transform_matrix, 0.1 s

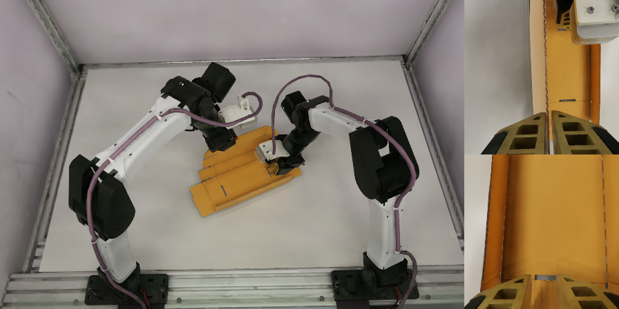R 312 -73 40, -24 52 -82, 90 43 1, 17. L 318 49 182, 13 -30 -94, -92 -40 1, 1. Camera -141 21 943, 49 2 -87, -1 -100 -3
right matrix: -0.361 0.901 -0.242 0.312 0.736 0.434 0.520 -0.073 0.573 0.010 -0.819 0.040; gripper: 0.017
left matrix: 0.383 -0.915 0.125 0.318 -0.863 -0.402 -0.305 0.049 0.329 0.009 -0.944 0.182; gripper: 0.001

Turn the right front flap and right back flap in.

right matrix: -0.338 0.905 -0.258 0.308 0.718 0.425 0.551 -0.064 0.608 0.001 -0.794 0.034; gripper: 0.016
left matrix: 0.383 -0.915 0.126 0.318 -0.863 -0.403 -0.304 0.049 0.329 0.008 -0.944 0.182; gripper: 0.000
